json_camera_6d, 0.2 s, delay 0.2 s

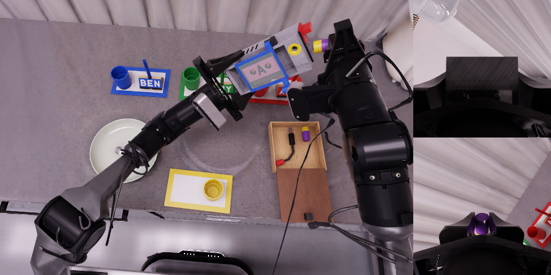R 225 -159 455, 11 -78 62, 42 60 68, 21. L 84 -138 543, 81 -54 -22, -57 -66 -49, 70. Camera 762, 1 -35 -94
{"right": {"position": [0.225, -0.159, 0.455], "rotation": [0.903, -0.185, -0.389, 0.417, 0.598, 0.685], "gripper": 0.021}, "left": {"position": [0.084, -0.138, 0.543], "rotation": [-0.120, -0.520, 0.846, -0.570, -0.662, -0.487], "gripper": 0.070}}

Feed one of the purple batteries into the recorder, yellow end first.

{"right": {"position": [0.217, -0.160, 0.460], "rotation": [0.905, -0.192, -0.379, 0.414, 0.598, 0.686], "gripper": 0.000}, "left": {"position": [0.084, -0.137, 0.541], "rotation": [-0.117, -0.523, 0.844, -0.570, -0.661, -0.488], "gripper": 0.029}}
